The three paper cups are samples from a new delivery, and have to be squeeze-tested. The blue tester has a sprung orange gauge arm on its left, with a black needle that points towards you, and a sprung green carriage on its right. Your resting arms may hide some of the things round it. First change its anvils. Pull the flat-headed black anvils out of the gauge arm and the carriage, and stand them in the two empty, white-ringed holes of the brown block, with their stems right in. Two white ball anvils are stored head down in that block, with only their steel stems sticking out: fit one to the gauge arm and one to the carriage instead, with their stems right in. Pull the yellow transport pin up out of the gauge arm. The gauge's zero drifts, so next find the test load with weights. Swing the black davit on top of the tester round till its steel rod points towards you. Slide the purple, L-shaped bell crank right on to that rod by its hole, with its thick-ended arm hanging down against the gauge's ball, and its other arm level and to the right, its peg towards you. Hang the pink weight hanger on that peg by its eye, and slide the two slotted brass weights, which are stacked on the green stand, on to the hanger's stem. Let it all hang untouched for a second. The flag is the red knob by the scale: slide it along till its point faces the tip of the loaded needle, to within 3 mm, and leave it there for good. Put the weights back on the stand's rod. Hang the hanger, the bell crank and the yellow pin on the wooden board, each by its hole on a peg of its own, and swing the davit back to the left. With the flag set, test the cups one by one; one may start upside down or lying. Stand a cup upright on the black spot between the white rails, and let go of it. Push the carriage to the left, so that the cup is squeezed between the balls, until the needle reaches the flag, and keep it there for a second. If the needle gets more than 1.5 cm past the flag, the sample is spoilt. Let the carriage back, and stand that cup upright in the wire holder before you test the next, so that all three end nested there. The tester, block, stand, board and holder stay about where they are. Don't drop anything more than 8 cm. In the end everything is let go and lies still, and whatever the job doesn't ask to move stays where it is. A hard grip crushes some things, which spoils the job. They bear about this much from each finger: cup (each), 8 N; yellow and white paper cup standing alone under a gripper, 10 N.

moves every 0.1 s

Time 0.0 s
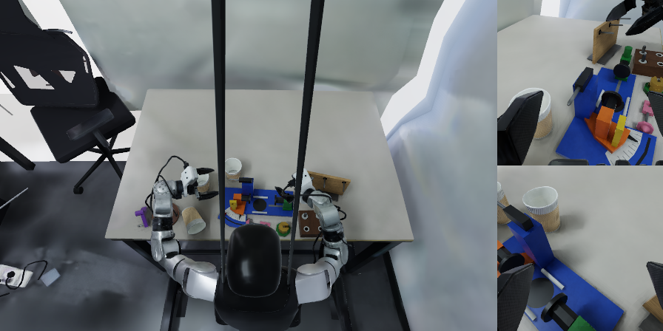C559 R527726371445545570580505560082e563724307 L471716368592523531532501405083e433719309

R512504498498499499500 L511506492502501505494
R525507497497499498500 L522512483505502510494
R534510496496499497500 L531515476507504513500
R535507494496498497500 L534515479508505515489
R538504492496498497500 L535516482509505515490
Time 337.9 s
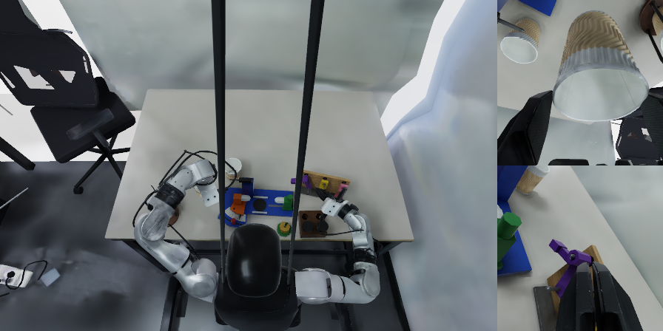C559 R554728364437520575546432557000e577718284 L457703361482591536411500455066e439664309

L473493503499496500500
L472495502499496500500
L467496501499495500500e498499496
L459495501500494500500e498499496
L472497500500496500500
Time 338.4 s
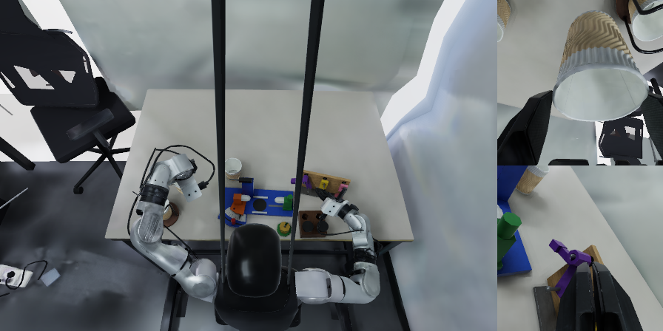C559 R554728364437520575546432557000e577718284 L443700362479591534415500448066e437664307

L473501497499496499500
L469502496500495499500
L460503495500494500500
L472503496499496501500
L474509495499497501500
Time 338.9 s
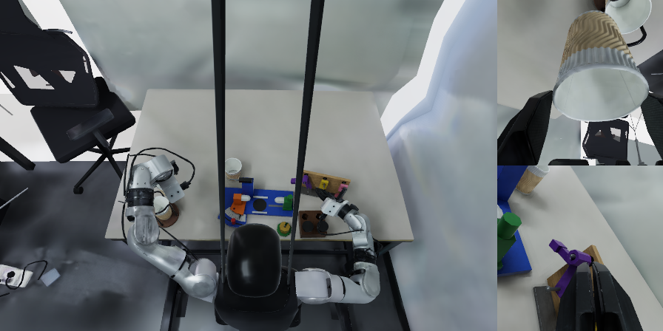C559 R554728364437520575546432557000e577718284 L430701361478592533418501442066e434667306

L474515493500497500500
L469518491499497500500
L476514493499498501500
L483514495
L488514496
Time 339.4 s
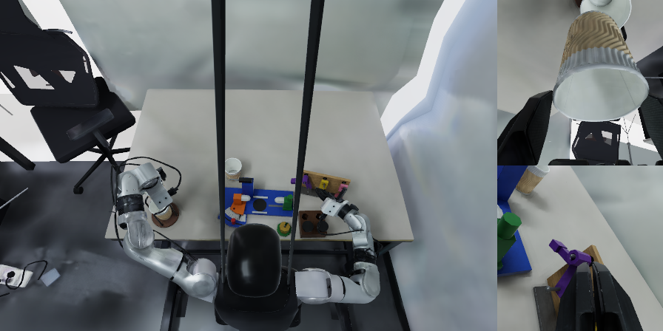C559 R554728364437520575546432557000e577718284 L419707358477592532421501439066e431670304

L491514497
L494512499499500501500
L495509499
L496508499
L496508499
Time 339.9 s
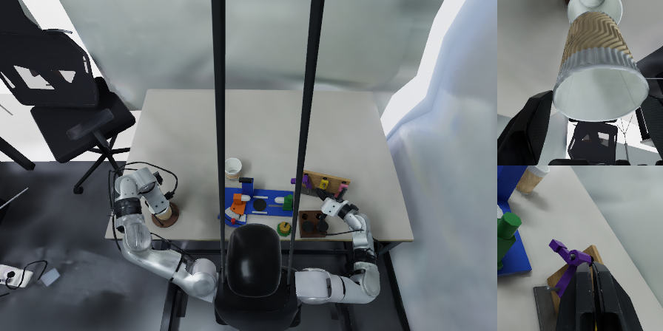C559 R554728364437520575546432557000e577718284 L416711357476592531421500438066e429672303

L496508499
L496508500
L498505500
L500503500
hold
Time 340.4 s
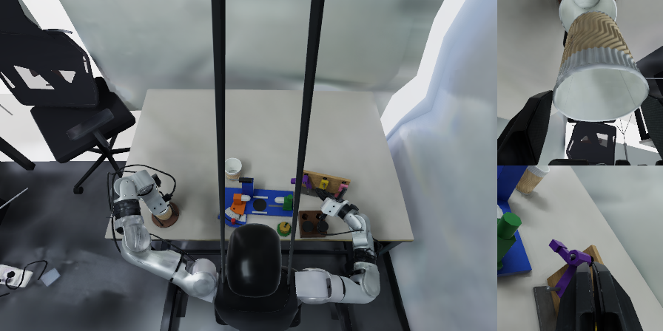C559 R554727364437520575546432557000e577718284 L414713356475592531421500438066e429673302

L502501501
L502501501
L502501502
L502501501
hold
hold
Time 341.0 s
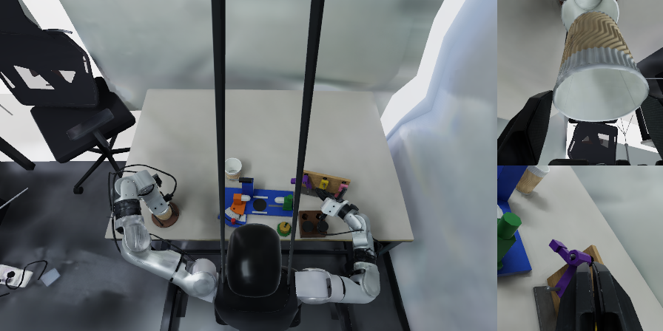C559 R554727364437520575546432557000e577718284 L415714356476592531421500439066e429673302

hold
hold
L499510501
L499521501
L499531501
L500535501501500499500
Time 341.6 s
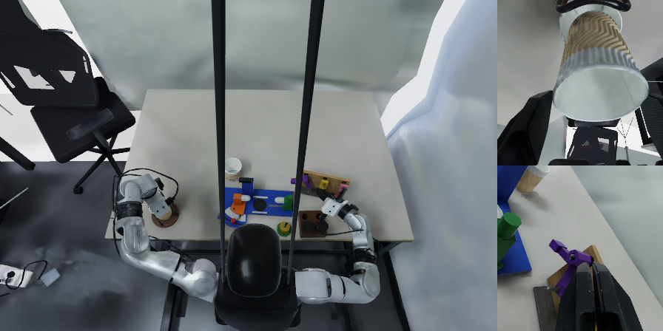C559 R554727364437520575546432557000e577718284 L415722356476592530421500439066e427675302

L500534501
L500530501
L500524501
L500519501
L499516500
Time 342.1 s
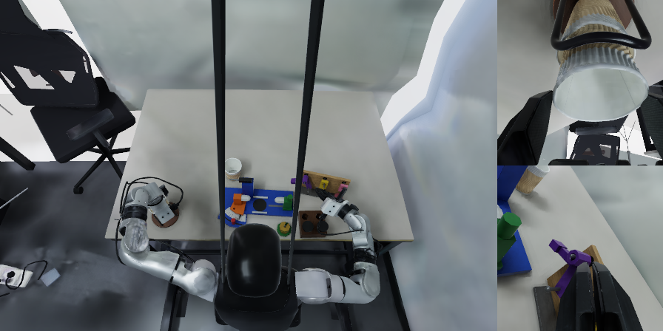C559 R554727364437520575546432557000e577718284 L415733357477592531421501439066e426678301

L499513500
L499511500
L498509500
L499509500
L499509500
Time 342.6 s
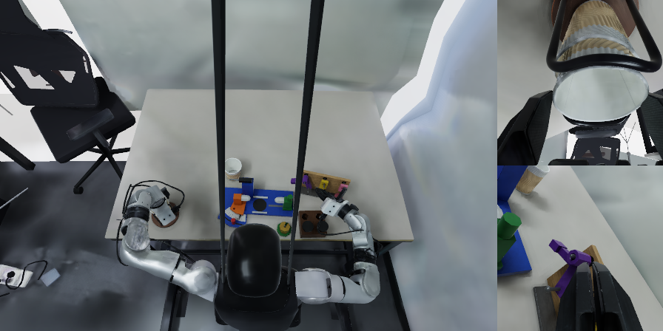C559 R554727364437520575546432557000e577718284 L415738357477592532421501439066e426679302

L499509499
L499506499
L499504499
L499503498
L499502498
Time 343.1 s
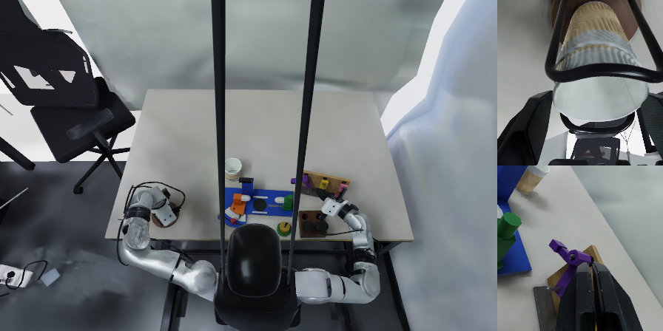C559 R554727364437520575546432557000e577718284 L415739357477592532421501439066e426679302

L499502498
L499502498
L499502498
L499501498
L499501499
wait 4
L499500499500500500515
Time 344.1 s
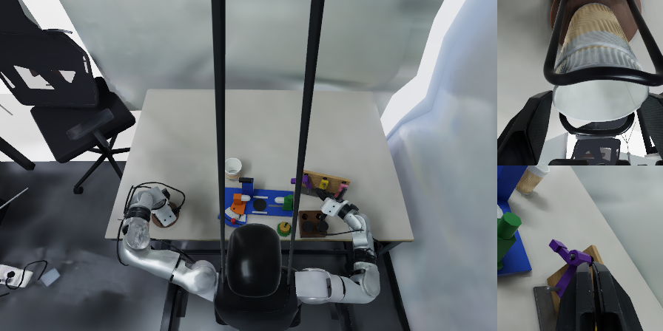C559 R554727364437520575546432557000e577718284 L415740357477592531421501439069e426679302

L499500499500500500515
L500499501501500500510
L501498503
L501498502
L501499502
L501499502
L504486497
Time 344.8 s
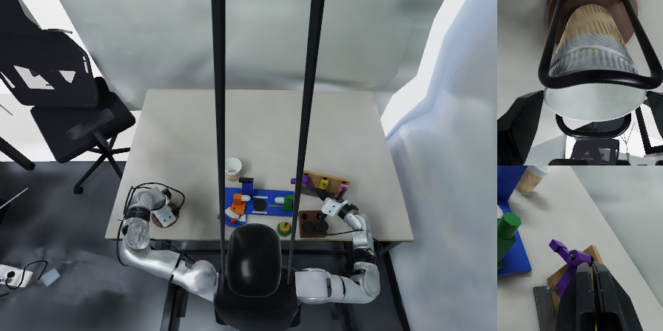C559 R554727364437520575546432557000e577718284 L414739356476592531421501439081e426679302

L508474492
L512466488
L514467486
L510480491
L507492496
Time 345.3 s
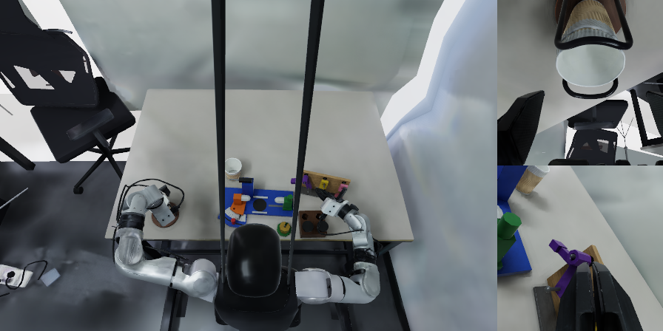C559 R554727364437520575546432557000e577718283 L417727352476592532421501438081e424679296

L504500499
L504500500
L503500500
L503500500
L502500500
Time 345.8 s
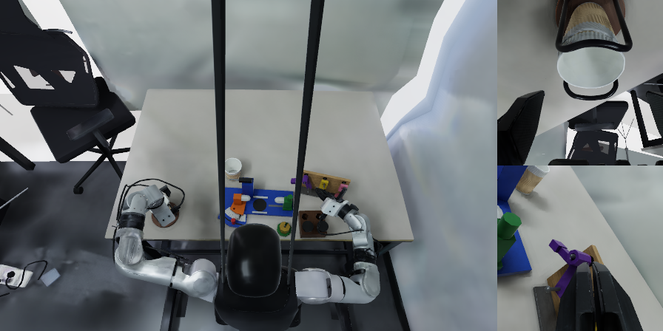C559 R554727364437520575546432557000e577718283 L418727352476592532421501439081e424679296

hold
hold
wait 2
L502499502501500500500e500500501
L505496508504500498500e501499502
L511490518508499495500e502497505
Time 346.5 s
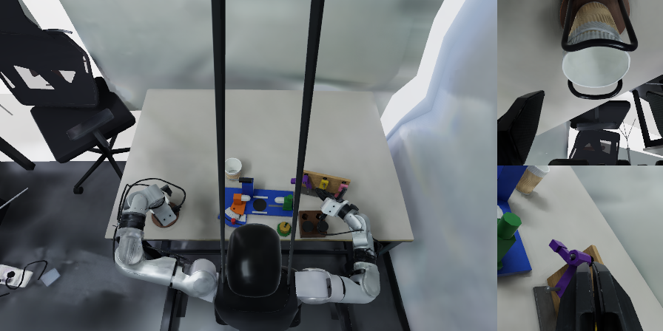C559 R554727364437520575546432557000e577718283 L419726354478591534421503439081e424678296

L518484528512499491500e503496508
L525477537517498488500e504496510
L531470545522497484500e505495511
L538462551525497481500e506495513
L544455555527498477500e508495516
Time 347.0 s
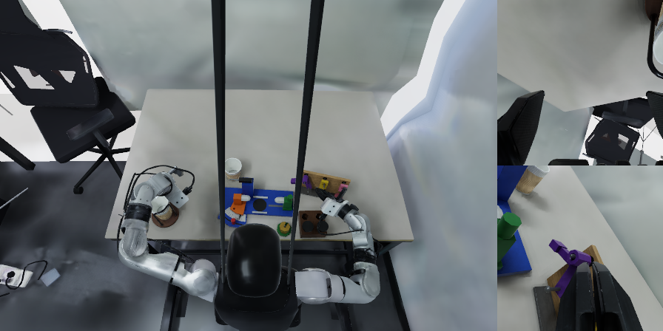C559 R554727364437520575546432557000e577718283 L433716370496583556425535443081e427676301

L549447556529498473500e509497518
L553438556531497469500e510497519
L553433553531496465500e511499520
L551428548531495461500e512501521
L545427543529494457500e513503521
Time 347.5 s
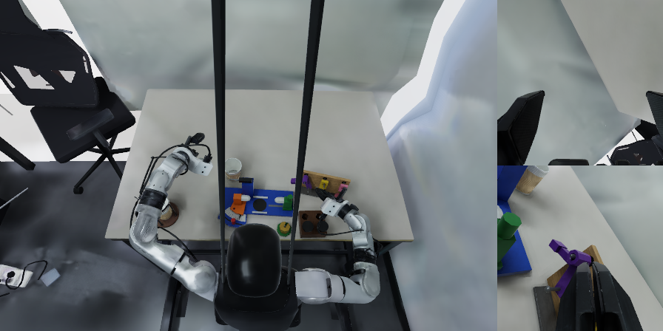C559 R554727364437520575546432557000e577718283 L458692392527548583457583466081e432676311

L537428537526492455500e514505521
L527434533522489452500e515507522
L515444529517486451500e515510521
L503458526511483450500e516512520
L492474523505481451500e516514518
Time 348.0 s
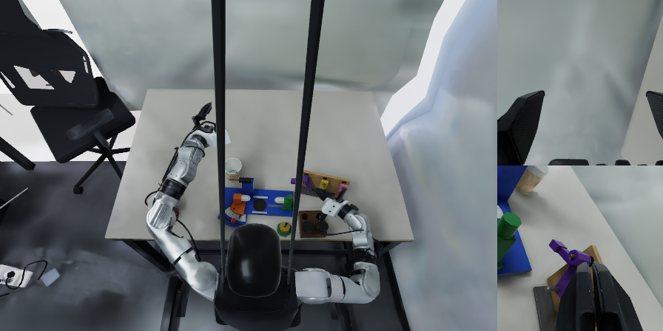C559 R554727364437520575546432557000e577718283 L472673406531508595527595484081e440681321

L485493521499479452500e515515517
L482513518492478454500e516517515
L482532513486478458500e515518513
L485547507480479462500e515519511
L491558501476481467500e514519509
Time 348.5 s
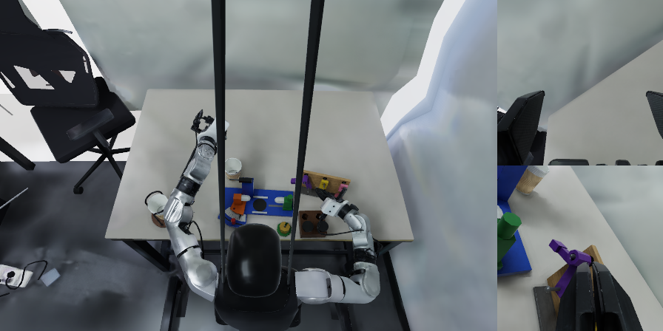C559 R554727364437520575546432557000e577718283 L468689413506519598582555484081e448691328

L497565494473483471500e514519508
L505567486471486475500e513518506
L511566479471489479500e512517504
L515560474471493483500e511516503
L517553472474496487500e510514502
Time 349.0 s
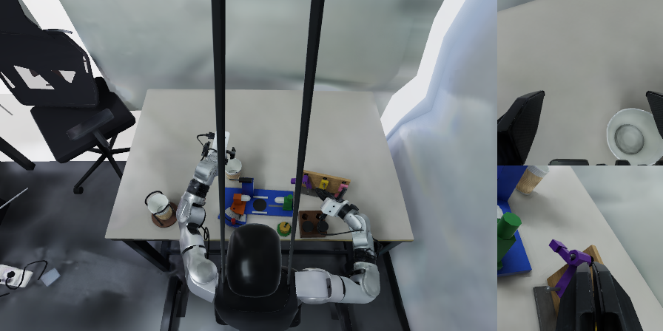C559 R554727364437520575546432557000e577718283 L472721405503561579597517483081e454700330

L518544472477499490500e509512501
L516535474480500492500e507510500
L515525478484501494500e506507500
L510516483489501496500e504504500
L505507490494501498500e501502500
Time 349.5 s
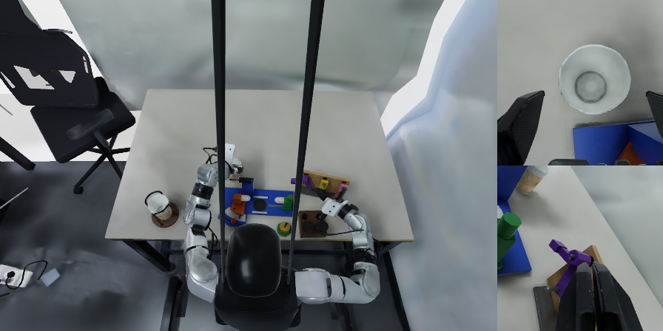C559 R554727364437520575546432557000e577718283 L479737394512580559598500481081e457705330

L501500496e500500500
L500496500
L498495502
L498494502502500503500
L497494502502500503500
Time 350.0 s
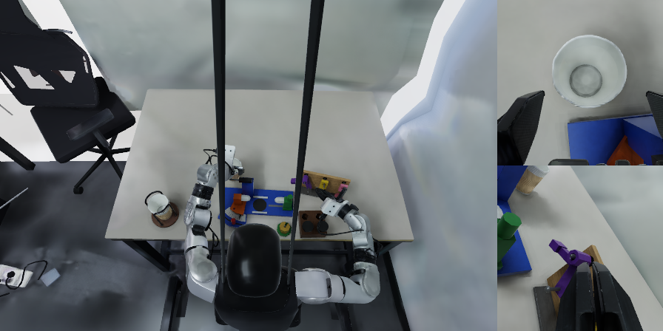C559 R554727364437520575546432557000e577718283 L480738393512581557598498481081e457705330

L498494502502500503500
L499493503503501502500
L499494503
L500496502
L499497501
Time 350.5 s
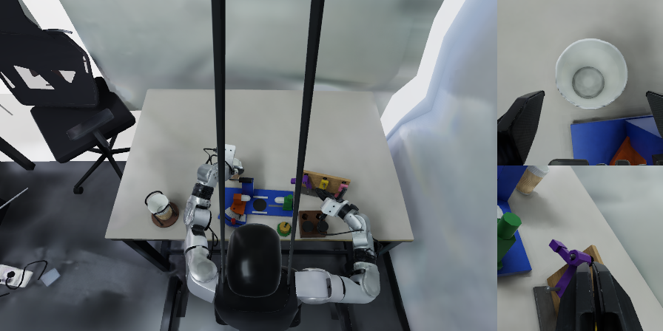C559 R554727364437520575546432557000e577718283 L480737393512580558598500480081e457705330

L499498501
hold
hold
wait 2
L501508506
L501515511499500500500
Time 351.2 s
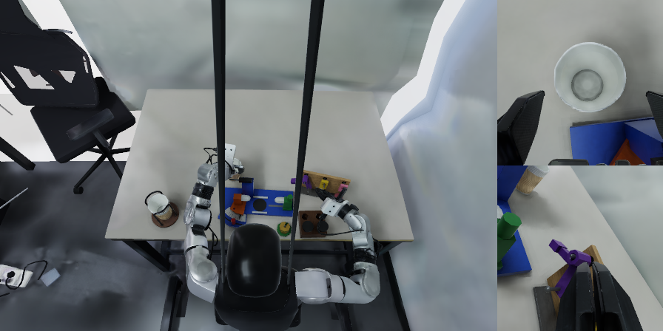C559 R554727364437520575546432557000e577718283 L480738395513580559598499480081e458704330

L500518513
L499515509
L499513508
L499511507
L499511506
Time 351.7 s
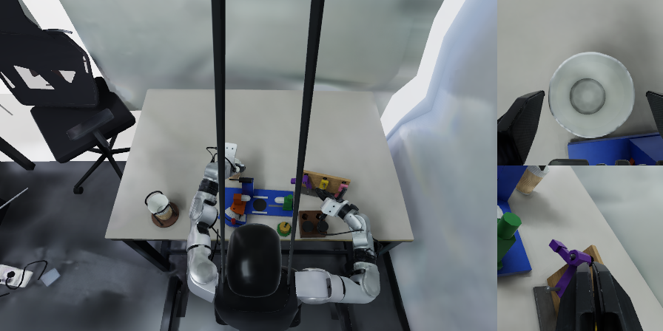C559 R554727364437520575546432557000e577718283 L481743399513580558598499480081e463701331

L498510505
L499508504
L499508504e520489502
L498508504e520489501
L498506502e517490501
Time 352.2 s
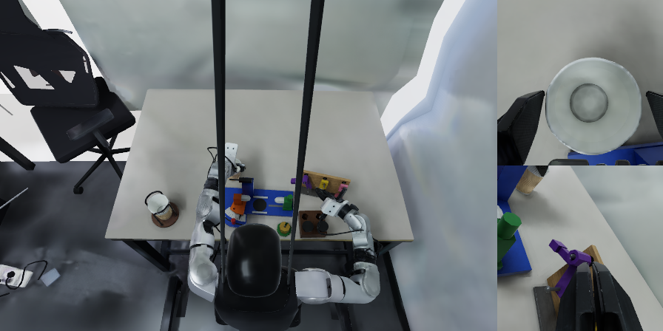C559 R554727364437520575546432557000e577718283 L481745401512580559598500480081e468698332

L497503500
L497501499499499501495
L499501499499499501495
L498501499499499501495
L499501499499500501495
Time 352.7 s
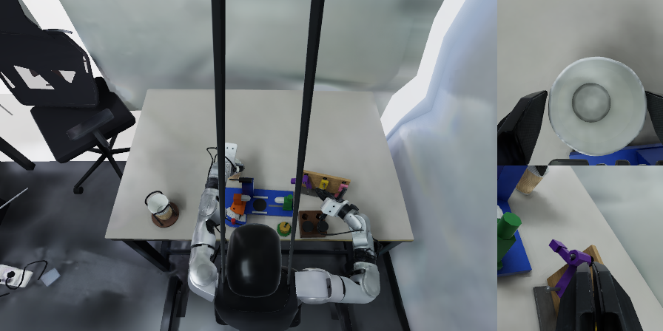C559 R554727364437520575546432557000e577718283 L480746401511580558598500481075e470697332

L499501499499500501495
hold
hold
hold
hold
L500500500500500500495
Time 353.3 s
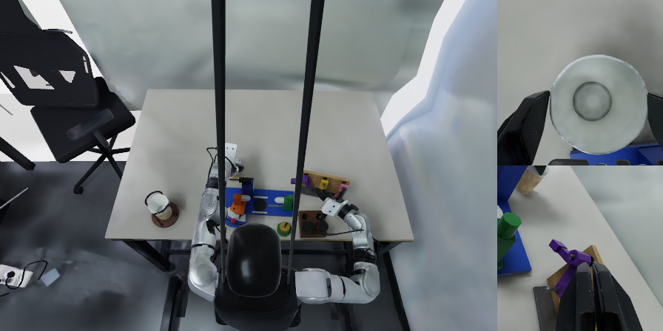C559 R554727364437520575546432557000e577718283 L480746400510581558598501481071e471697332

L500500500500500500495
hold
hold
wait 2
L500500500500500500495
L500500500500500500495
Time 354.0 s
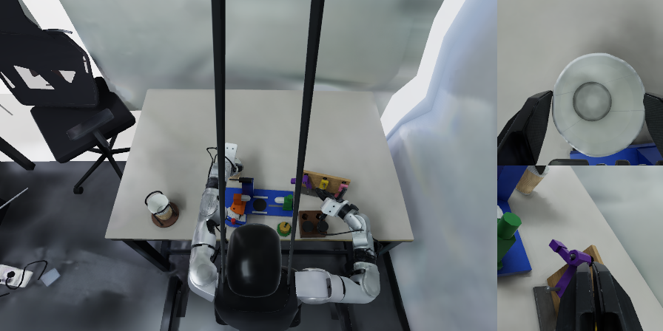C559 R554727364437520575546432557000e577718283 L480746400511581558598501481067e471697332

hold
hold
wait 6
L500489500
L500478499
L508461495503506498500
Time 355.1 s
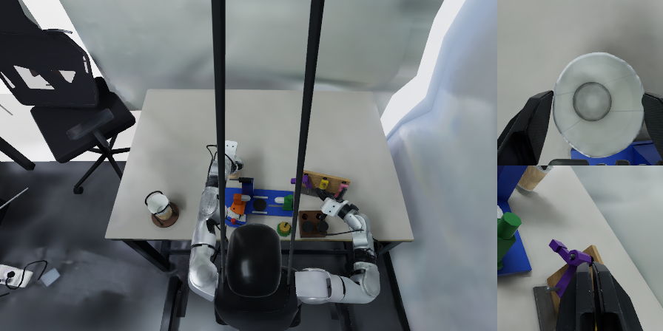C559 R554727364437520575546432557000e577718283 L480741401510581558598501481066e469695332

L517450490507513495500
L531443487511521493500
L541447485511524494500
L535456486509523495500
L532459486509523494500
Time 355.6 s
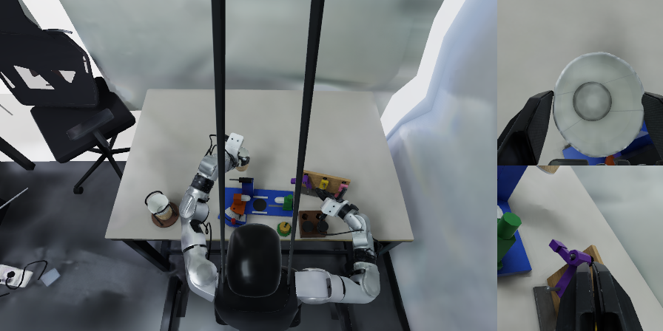C559 R554727364437520575546432557000e577718283 L491720396533571562589499455066e457693331

L530464485508523496500
L528469484507523497500
L526473483506523498500
L524477482506523498500
L521482481505524500500
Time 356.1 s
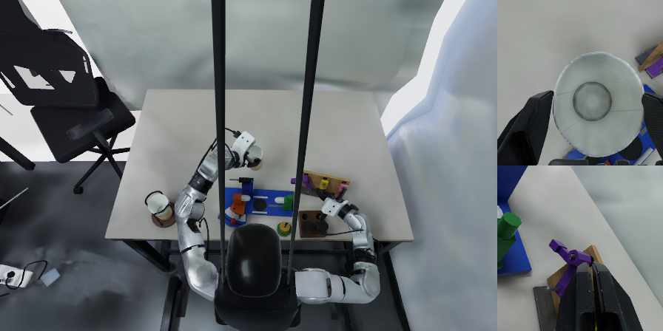C559 R554727364437520575546432557000e577718283 L503709388556565552568500426066e455688330

L521485480505524500500
L518490480504523501500
L516494479503523502500
L513497479502523503500
L511500478501523503500
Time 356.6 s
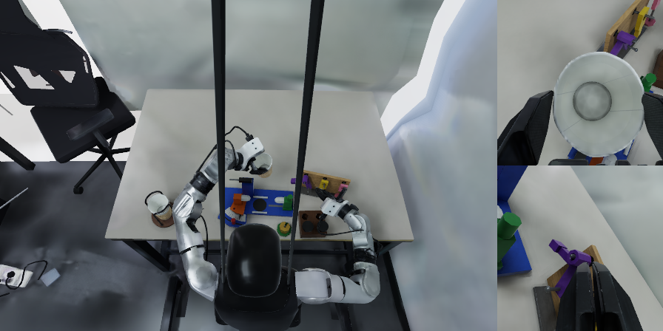C559 R554727364437520575546432557000e577718283 L510707379569566531537504407066e454685329

L508505479501523504500
L506508479501523505500
L503511480500523506500
L501513480499522506500
L498518482499522507500
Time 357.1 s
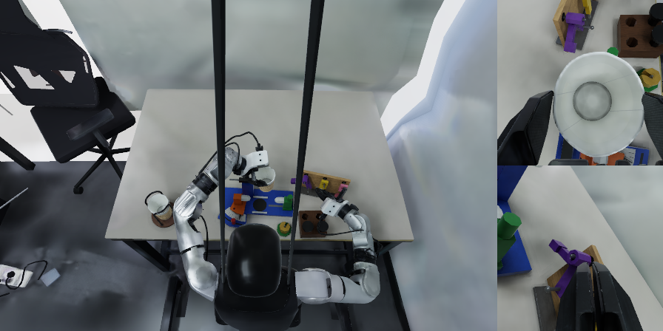C559 R554727364437520575546432557000e577718283 L512713368568573505502505400066e455685330

L495521484498521507500
L493530488497520508500
L491534492497518508500
L493525497498512505500
L495521500500505502500
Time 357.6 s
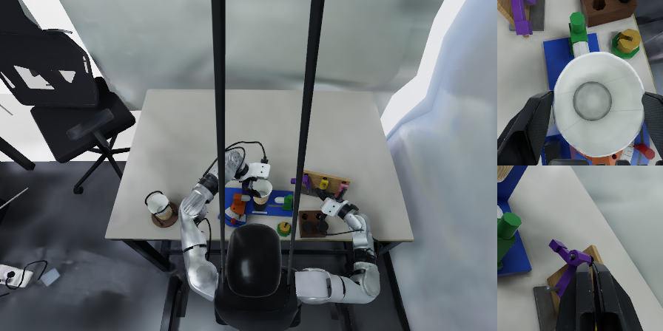C559 R554727364437520575546432557000e577718283 L510726363557581485475500403066e458690331

L498520502
L499521502
L501512502
L502509501
L502508501
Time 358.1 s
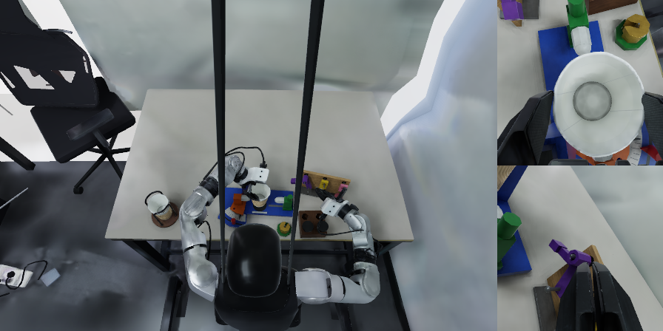C559 R554727364437520575546432557000e577718283 L509733364556582485475500403066e458694331

L501509501
L502508501
L502507501
L501506502500500498500
L501506502
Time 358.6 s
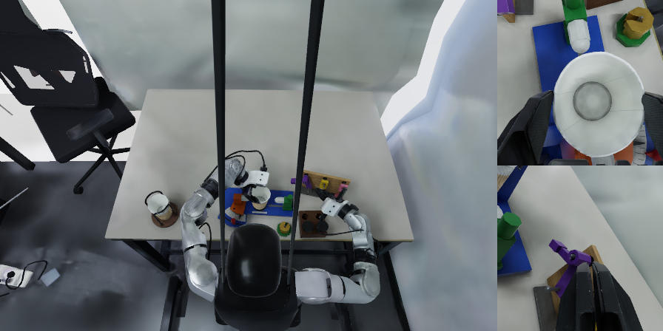C559 R554727364437520575546432557000e577718283 L509737363556582484473500404066e458696331

L501505502
L501502502
L501500502
L501499502
L501498502e500497500
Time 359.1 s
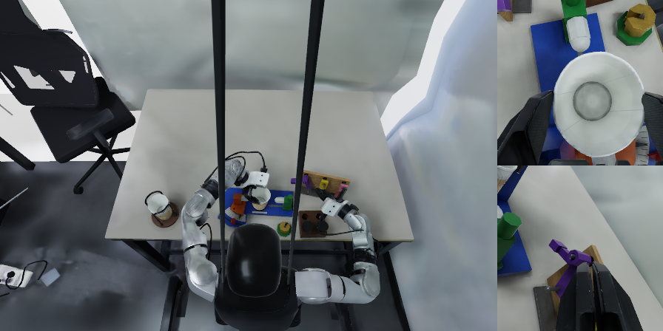C559 R554727364437520575546432557000e577718283 L509739363555582484473500404066e458697331

L501498502e500497500
L501497502499498497500
L501497502
L501497501
hold
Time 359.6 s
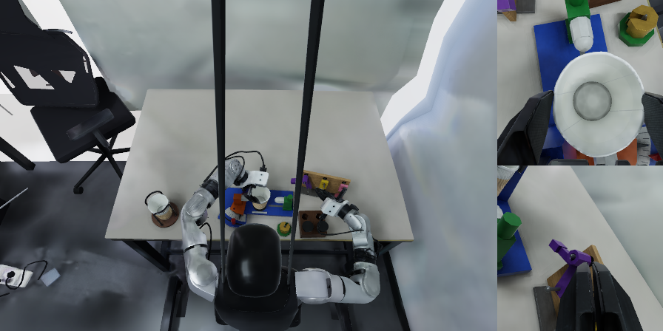C559 R554727364437520575546432557000e577718283 L509738364557581485474500403066e458696331

hold
hold
hold
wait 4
L500503500
L501506499
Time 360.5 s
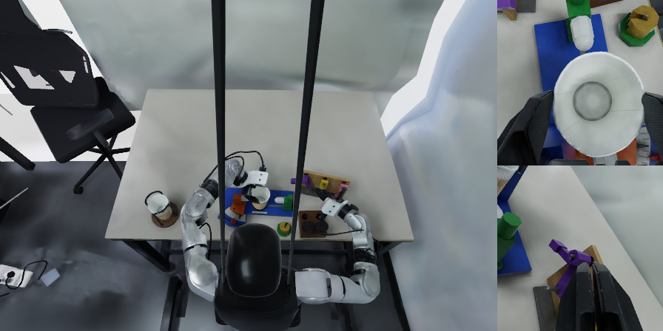C559 R554727364437520575546432557000e577718283 L509739364557581485475500403066e458696331

L501508499
L501508499
L502508499
L501505499
L501505500
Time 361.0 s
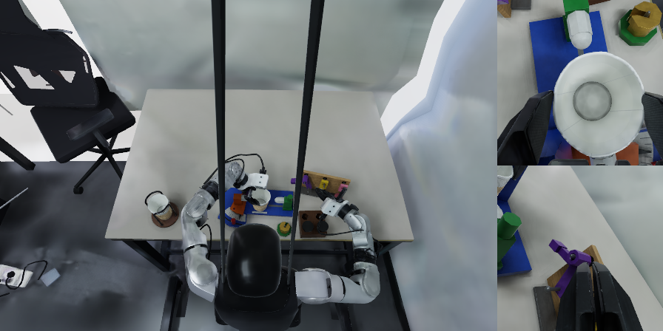C559 R554727364437520575546432557000e577718283 L509742363558580484475499403066e458698331

L500506500
L500505500
L500504500
L500502500
L500502500
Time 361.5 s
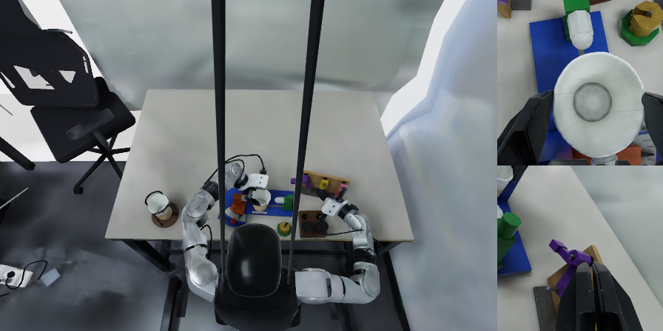C559 R554727364437520575546432557000e577718283 L510743363558580485475500403066e458699331

L499502500
L499502500
L499502500
L499502500
L499502500
L500500500
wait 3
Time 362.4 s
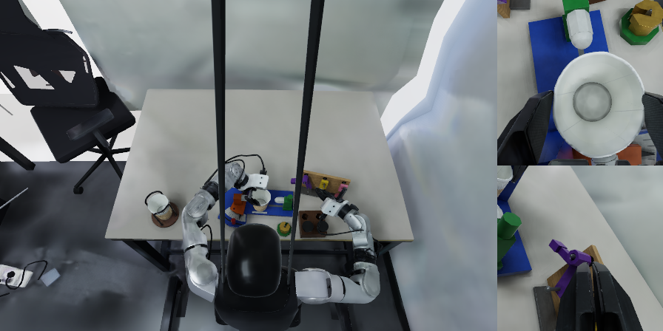C559 R554727364437520575546432557000e578718284 L510743363558580484474500403066e458698331

R494501499493497500500 L500500500500500500515
R489502498486494500500 L500500500500500500515
R483505497481492500500 L495489501500501499510
R482510497479492500500 L489479503
R483516496478492500500 L484472505
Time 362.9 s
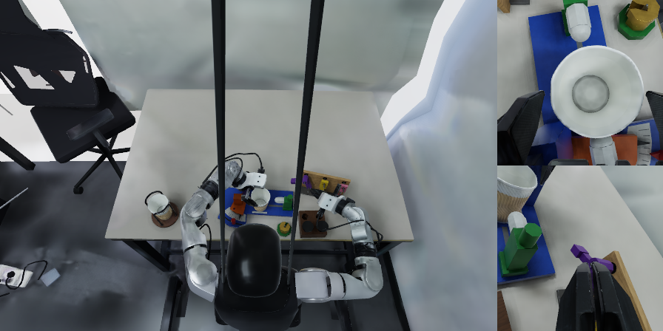C559 R549729363431535563540446574000e579715287 L507740364556581484474499403081e457697331

R484518496478492500500 L483470506
R485522495478492500500 L485473503507503500500
R486526495478493500500 L488476500514507502500
R486530495478493500500 L490479499519511504500
R485534495478493500500 L493482498520514506500
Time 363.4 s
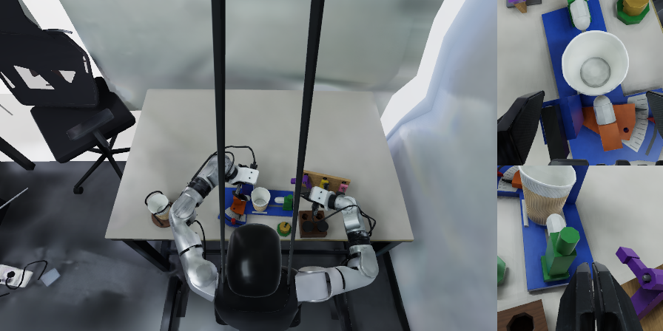C559 R542738362423550540530472591000e577714295 L500731365553584493468512406081e451691329

R491524497485495499500 L491485501519514507500
R497514498492498498500 L489487503519514507500
R501505499497499498500 L488488504518514508500
L487489505518513509500
L486490506517514510500
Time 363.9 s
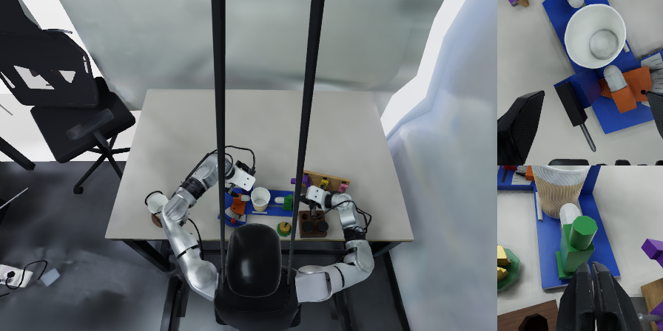C559 R540743361423554533527481595000e575715298 L494726367543590506448530420081e446686327

L485491506517514510500
L483493507516514512500e496488494
L482494507515514512500e496488495
L480498508513514514500
L478500508512514514500
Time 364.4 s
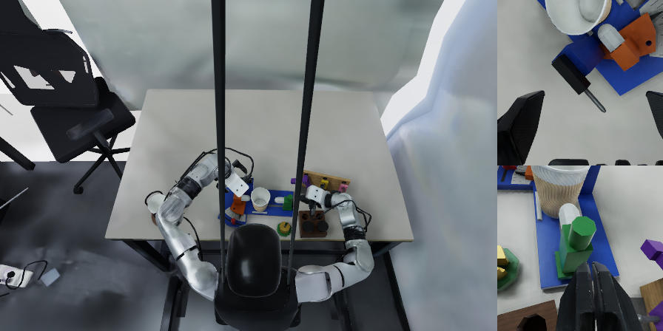C559 R540743361423555532526481595000e575715299 L486725369529594519427534441081e445683325

L476500511512513515500
L474500512512513515500
L473503513510513517500
L471504513509512518500
L471505513507511518500
